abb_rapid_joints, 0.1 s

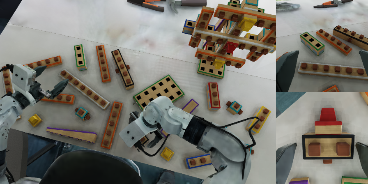R joints -75 -38 76 -5 8 14 72, 208 -10 30, -28 21 -94, 61 79 0, 82. L joints 5 51 36 -22 -48 43 -29, 301 277 143, 90 -31 -31, -32 -95 2, 82. Camera 90 -33 687, 37 9 -92, 24 -97 0
T_ROB_R: MoveAbsJ [-74.9,-38.3,75.8,-4.9,8.0,13.7,71.8], vmax, fine, tool0;
T_ROB_R: g_MoveTo 82.4;
T_ROB_L: MoveAbsJ [5.4,51.3,36.0,-21.7,-48.3,42.7,-29.3], vmax, fine, tool0;
T_ROB_L: g_MoveTo 82.4;

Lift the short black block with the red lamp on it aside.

T_ROB_R: MoveAbsJ [-74.1,-37.6,77.4,-4.2,7.1,13.4,69.9], vmax, fine, tool0;
